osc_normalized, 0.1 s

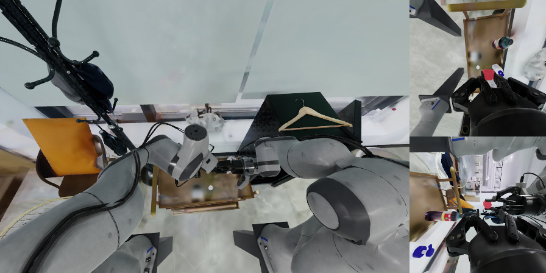R 340 -25 1009, 0 100 -1, 0 1 100, 58. L 339 43 1016, -1 0 -100, 100 1 -1, 30. Camera 98 48 1737, 51 -7 -86, -7 -100 4

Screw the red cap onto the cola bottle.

[-0.003, 0.061, 0.017, 0.000, 0.000, 0.000, -0.35, 0.000, 0.000, 0.000, 0.000, 0.000, 0.000, 0.99]
